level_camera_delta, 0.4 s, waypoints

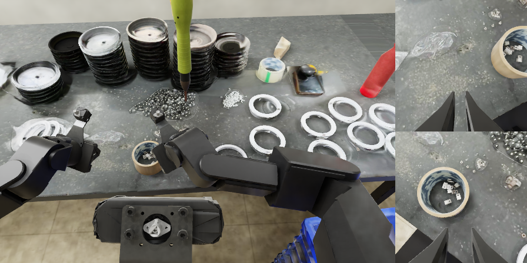R -74 567 388, -35 81 47, 79 -1 61, 26. L -265 572 394, 22 79 57, 93 0 -36, 12. Camera 665, 0 78 63, 100 0 0

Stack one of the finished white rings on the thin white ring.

R621494496507518506515 L500500500500500500501
